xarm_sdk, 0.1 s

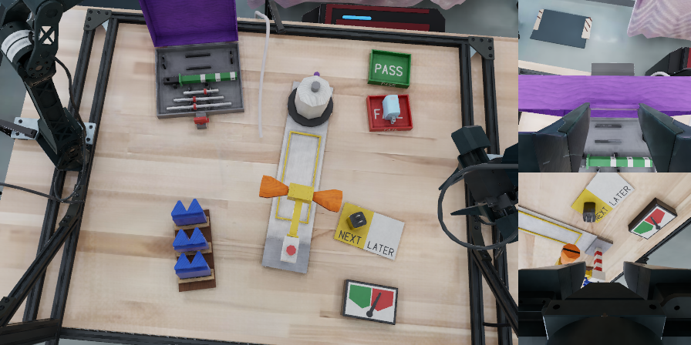R -81 -287 241, -24 52 -82, -91 -42 0, 41. L 324 221 210, 45 8 -89, 17 -98 0, 40. Camera -258 27 964, 26 2 -97, 8 -100 0
right.set_servo_cartesian([-81.1, -287.4, 240.5, 179.8, 35.0, -65.2])
right.set_gripper_position(441)
left.set_servo_cartesian([323.7, 221.3, 210.0, -179.9, -27.1, 9.9])
left.set_gripper_position(425)

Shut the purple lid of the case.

right.set_servo_cartesian([-81.0, -287.5, 240.4, 179.8, 34.9, -65.2])
right.set_gripper_position(447)
left.set_servo_cartesian([310.4, 218.9, 209.9, -179.6, -27.3, 9.7])
left.set_gripper_position(358)
